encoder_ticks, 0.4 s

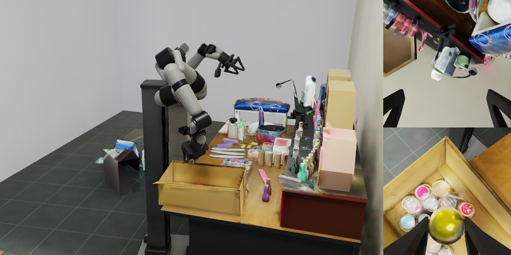R joints -25 135 -56 -122 -28 -67 -25, 119 -375 158, -33 38 -87, 74 67 1, 39. L joints 43 70 127 -142 28 -36 -89, 322 253 409, 79 2 -61, -33 85 -41, 89. Torso joints 640. Base. Camera 301 -1976 890, -10 93 -34, 99 11 0
1767,3582,1407,659,1733,1282,1761,39,2533,2847,3493,434,2372,1641,1033,89,640,0,0,2048

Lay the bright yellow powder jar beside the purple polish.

1868,3614,1497,711,1956,1290,1702,33,2533,2847,3493,434,2372,1641,1033,89,640,0,0,2048
